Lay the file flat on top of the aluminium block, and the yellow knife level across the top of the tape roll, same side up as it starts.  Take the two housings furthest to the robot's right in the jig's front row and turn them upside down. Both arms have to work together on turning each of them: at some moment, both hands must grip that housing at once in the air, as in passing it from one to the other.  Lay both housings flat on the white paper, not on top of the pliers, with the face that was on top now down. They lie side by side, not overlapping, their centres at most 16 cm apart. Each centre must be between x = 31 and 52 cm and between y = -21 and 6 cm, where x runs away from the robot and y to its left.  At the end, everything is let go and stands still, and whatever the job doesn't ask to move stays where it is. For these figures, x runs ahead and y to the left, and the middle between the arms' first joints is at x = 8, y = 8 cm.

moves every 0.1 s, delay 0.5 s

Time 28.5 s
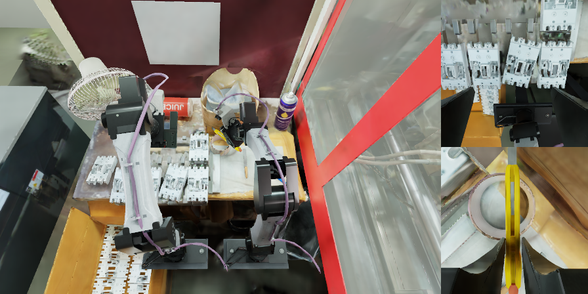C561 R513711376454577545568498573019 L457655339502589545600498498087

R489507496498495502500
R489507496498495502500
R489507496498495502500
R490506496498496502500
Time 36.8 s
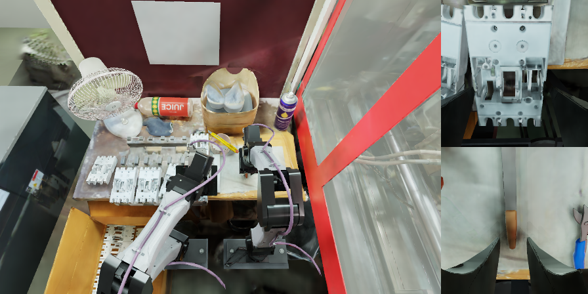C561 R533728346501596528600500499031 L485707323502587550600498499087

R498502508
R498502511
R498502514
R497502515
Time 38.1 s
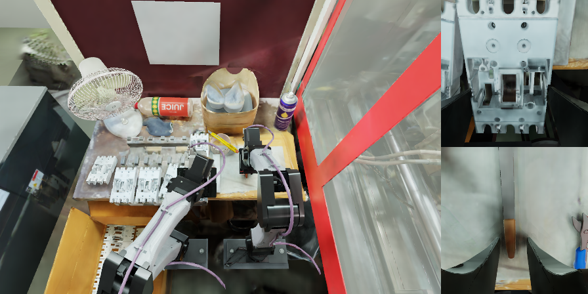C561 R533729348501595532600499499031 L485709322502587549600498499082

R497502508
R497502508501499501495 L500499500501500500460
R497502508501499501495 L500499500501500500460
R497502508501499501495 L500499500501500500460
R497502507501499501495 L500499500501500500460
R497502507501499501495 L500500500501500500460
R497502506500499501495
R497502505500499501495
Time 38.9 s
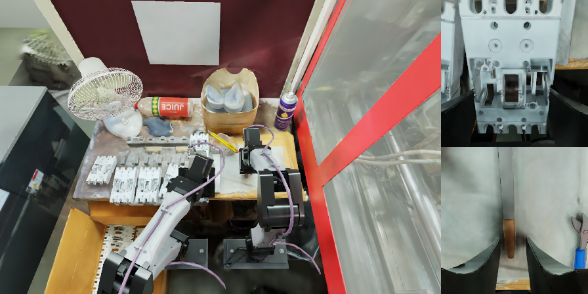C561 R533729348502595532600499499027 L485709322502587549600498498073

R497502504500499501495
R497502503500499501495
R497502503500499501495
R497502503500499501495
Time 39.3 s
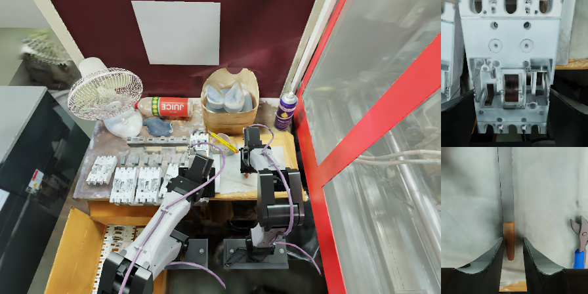C561 R533728349502595532600499499021 L485709322502587549600498498073

R497502502500499501495
R497502502500499501495
R497502502500499501495
R497502502500499501495
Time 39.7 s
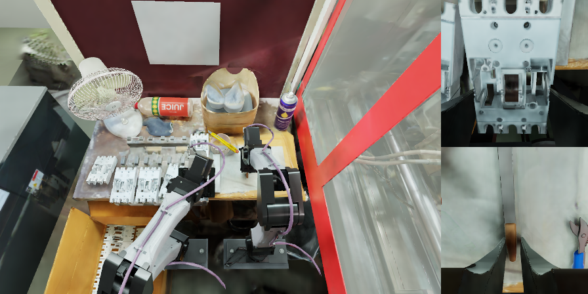C561 R533728349502594533600498499014 L485709322502587549600498498073

R497502502500499501495
R497492501500499501508 L499489500
R497482501 L499479500
R497466494 L500464502
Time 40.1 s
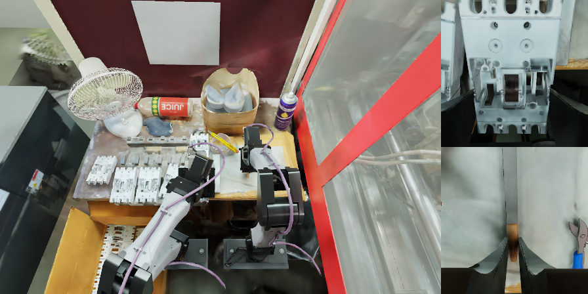C561 R533728349502594533600498498011 L485709322502587549600498498073

R497451492504499501500 L502452507503500499490
R497449497508499502500 L503460509504500498490
R496455507511499502500 L503475508504500498490
R496467507509499502500 L502488504
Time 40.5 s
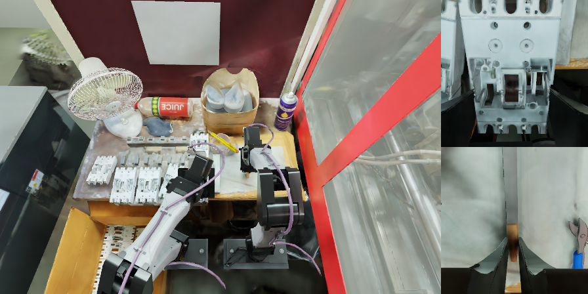C561 R533728347502596530600498499012 L484709320501588547600500498073

R496476503506499502500 L501491503
R496476503507499502500 L501491504
R495475504507499502500 L501491504
R495475503507499502500 L501492503
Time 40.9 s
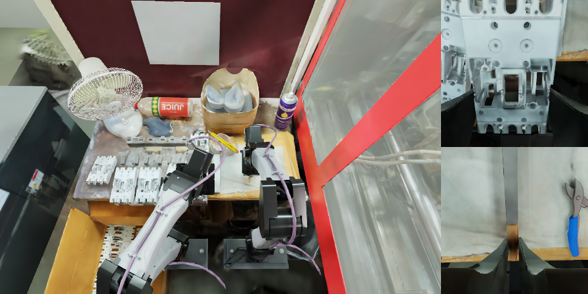C561 R534719342503596527600498499012 L484699322502588548600499499073

R496476504507499502500 L501495502
R496478506507499502500 L500498501
R496480508507499502500
R495482508507499502500
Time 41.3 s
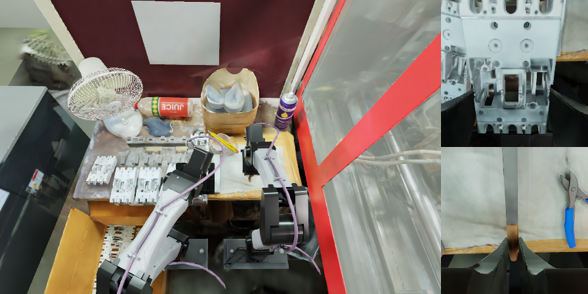C561 R534717340503596527600498499012 L484698322502587549600499499073

R495482509507499502500
R495482508507499502500
R496482509507499502500
R497484508506499501500
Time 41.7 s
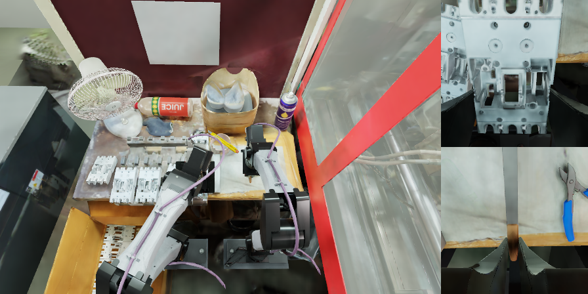C561 R534715339503596527600498499012 L484696322502587550600498499073

R498490505504500501500
R498497501
hold
hold
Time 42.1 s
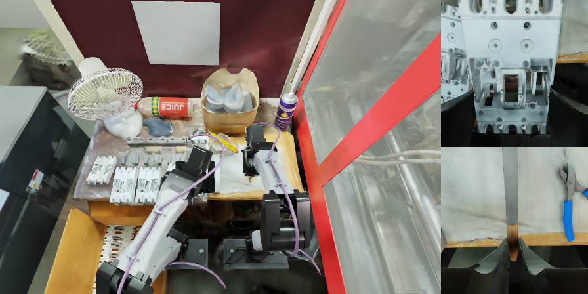C561 R534713340502596529600499499012 L484696322502587550600498499073

hold
R495500496499499501500 L500497501499500496490
R490500493499499502500 L500494502499501492490
R483499489500499505500 L501489504499502486490
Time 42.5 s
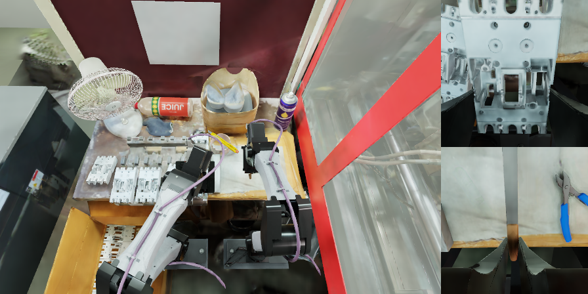C561 R533711341501594533600499498012 L485696322502587549600498498073

R478500486500500506500 L504486504499503481490
R472503481499500508500 L506484504500504477490
R469509476496500509500 L509483503500506474490
R466512477495500510500 L511482503500507473490
R464513481496501511500 L513481504500508472490
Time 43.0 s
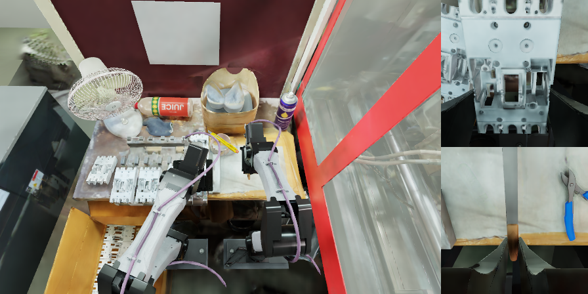C561 R530710341499594533600501500012 L483695324506587549600492501073

R464516487496501510500 L514481505500509471490
R465518491496501510500 L514481505501509471490
R472522493496502507500 L513480506502508471490
R478528492494502505500 L513479507503507470490
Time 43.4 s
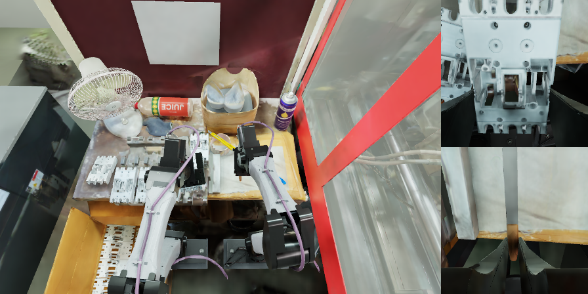C561 R520708337490593535599510502012 L481690326524584548595470505073

R486532490493502502500 L512479509503507470490
R491532490493502500500 L511478509503507470490
R495529490494501499500 L510478510504506470490
R498527491495501499500 L509478510505505472490
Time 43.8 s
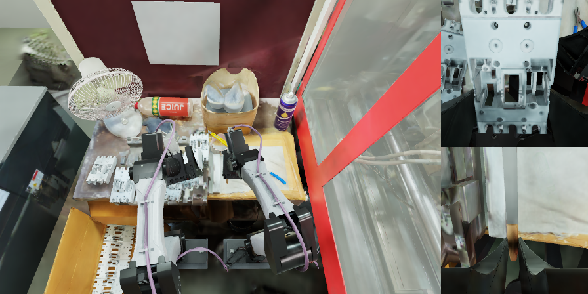C561 R507709337478590537598522504012 L480685328548575546583444505073

R501524491495501498500 L509481508505505478490
R502523490495501498500 L508483507505504480490
R502523491495500497500 L506484507505503482490
R502523491495500497500 L505485507503502481490
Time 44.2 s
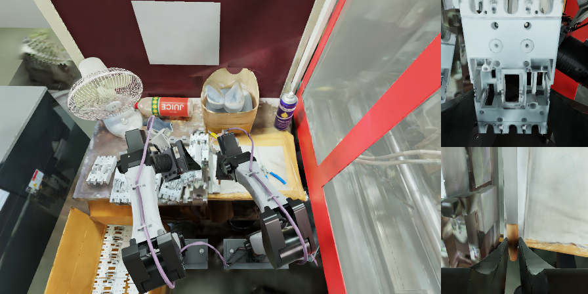C561 R502714336476590536597524503012 L480682331565562544567426506073

R502522491495500497500 L505486506503502484490
R504520491495501497500 L504487507503502484490
R505518491496501497500 L504487507503502484490
R505518492496501497500 L504489505504501487490
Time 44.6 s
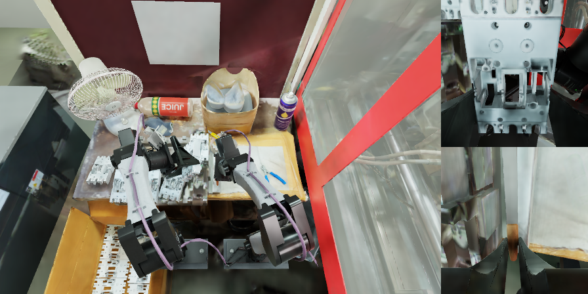C561 R501716336476590536597525503012 L481679334576549543553415504073

R505517492496500497500 L504491503504501490490
R505517492496500497500 L504491501503501493490
R505514493496500498500 L504493501502501494490
R503508496 L504493501502500494490
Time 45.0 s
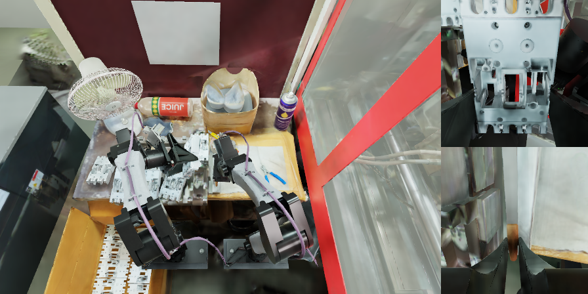C561 R500717336475590535597525503012 L480678336582539542542409504073

R502503499 L504494501502500494490
R501501501 L504495499501500495490
L503497499500500496490
L502500499
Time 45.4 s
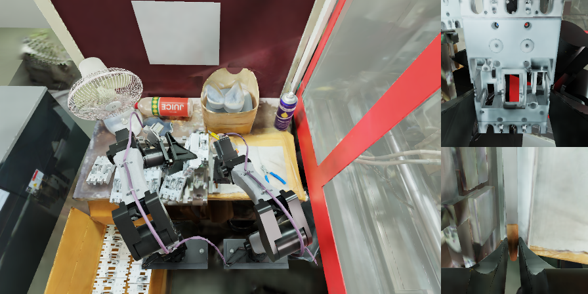C561 R501721334477592532597524502012 L480677337583537542540408502073

L501501499
L501503498
L501503498
L500503498
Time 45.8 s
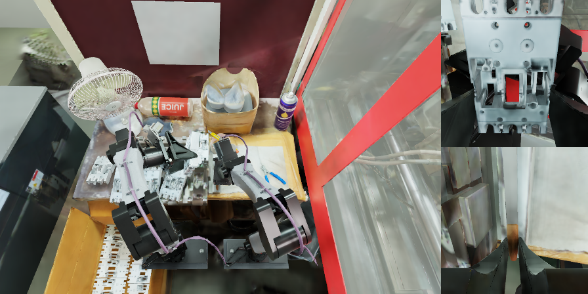C561 R501722334477592531597524501012 L481675337584532543536407500073

L500502499
hold
hold
hold
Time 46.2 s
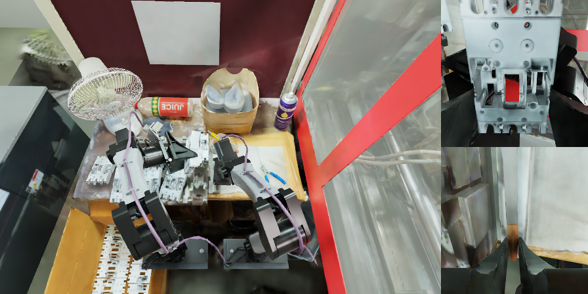C561 R501722334477592531597524501012 L481675337585531543534406500073

hold
hold
R499500500500500500514
R498501500500500500509
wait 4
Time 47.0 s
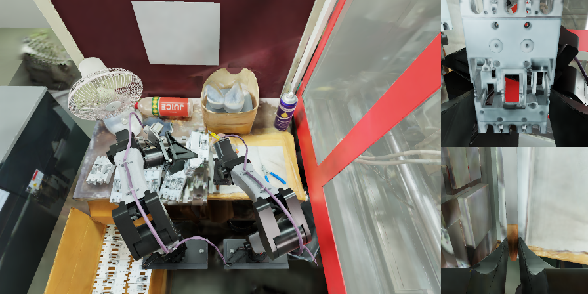C561 R501722334477592531597524501016 L482675337585531543534406501073

R500493500503501500500
R501486500506501501500
R503477500508501506500
R505470501509501510500
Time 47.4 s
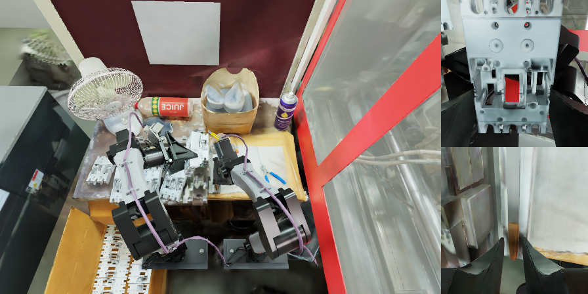C561 R501722334476592532597524502021 L481675337585531543534406501073

R509469502506501518500
R513471501502500523500
R514474501500498527507
R510473501501495529507
R505472501501494531514
R502470503502493532510
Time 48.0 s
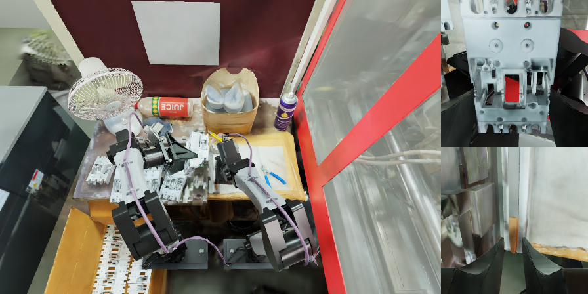C561 R503715335472587540595530500021 L481675337585532543535406501073

R496467505502493532515
R493463508503494532510
R490455512506495533515 L504501502500500497490
R490452514506496533510 L508501503500500495490
